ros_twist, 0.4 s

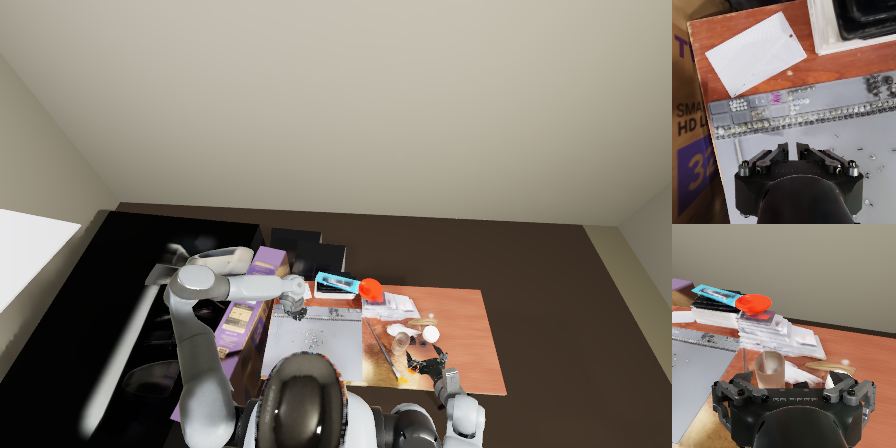R 303 -344 169, 79 21 -58, 26 -97 0, 102. L 429 133 35, 1 0 -100, -16 -99 0, 13. Camera -60 -46 1337, 62 3 -79, 6 -100 1

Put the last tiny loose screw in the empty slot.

right_twist: {linear: {x: 0.000, y: 0.000, z: 0.000}, angular: {x: 0.00, y: 0.00, z: 0.00}}
right_gripper: {position: 0.102}
left_twist: {linear: {x: -0.101, y: -0.055, z: 0.001}, angular: {x: 0.01, y: 0.01, z: -0.16}}
left_gripper: {position: 0.013}
